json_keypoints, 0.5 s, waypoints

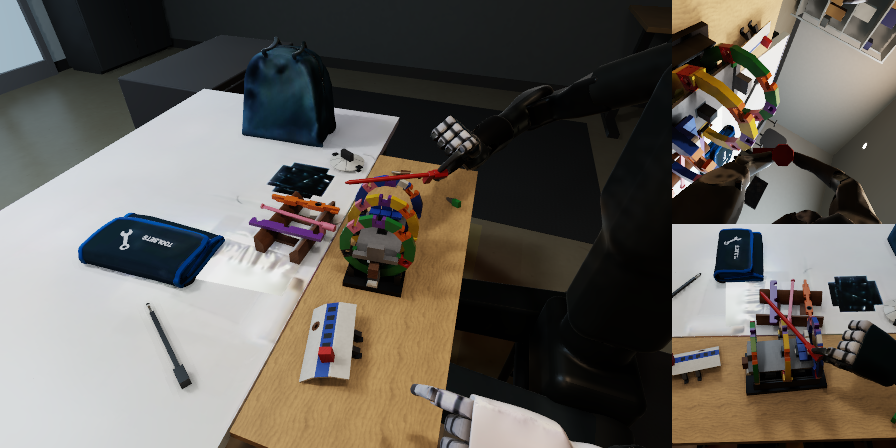R 360 -18 196, 47 86 -21, -33 38 86, 14, tips 9 94 175, 10 130 186, -6 89 119, -24 94 123, -44 99 121. L 298 367 146, 79 -36 -50, 61 40 69, 31, tips -14 100 176, -12 154 180, 3 103 116, 23 104 115, 41 111 118. Camera 312 608 570, 28 -72 -63, -93 -36 0
{"right": {"points": [304.3, -121.3, 220.3, 365.7, -24.5, 181.1, 354.8, -11.6, 210.1], "thumb": [9.3, 94.2, 175.3], "index": [9.6, 129.6, 186.0], "middle": [-5.8, 89.1, 118.7], "ring": [-24.1, 94.1, 123.4], "little": [-43.8, 98.6, 121.4]}, "left": {"points": [203.4, 409.5, 205.4, 313.8, 376.5, 163.4, 283.0, 356.5, 128.6], "thumb": [-13.5, 100.2, 175.8], "index": [-12.3, 153.6, 179.6], "middle": [3.4, 103.4, 116.2], "ring": [22.6, 103.8, 115.3], "little": [40.6, 111.5, 117.8]}}

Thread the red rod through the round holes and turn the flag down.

{"right": {"points": [302.3, -121.2, 220.3, 360.7, -21.3, 187.1, 354.2, -13.7, 204.4], "thumb": [9.4, 94.2, 175.3], "index": [9.6, 129.5, 185.9], "ring": [-24.1, 94.1, 123.3]}, "left": {"points": [208.0, 404.6, 208.2, 316.4, 368.0, 164.8, 286.6, 350.3, 131.7], "thumb": [-13.5, 100.5, 175.8], "index": [-12.3, 153.2, 179.5]}}
